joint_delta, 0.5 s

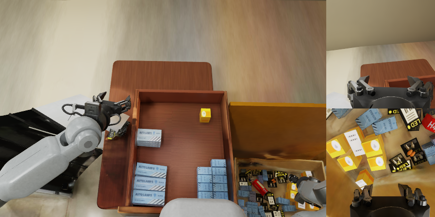R joints 11 30 -130 59 -32 -5 1, 380 -688 -229, 36 -28 -89, 48 87 -8, 61. L joints 101 23 -90 -124 -140 30 -52, 530 210 391, 81 -14 -57, -15 -99 2, 89. Camera 44 30 1249, 45 1 -89, 3 -100 0

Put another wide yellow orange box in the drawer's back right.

R393508512417446478606501
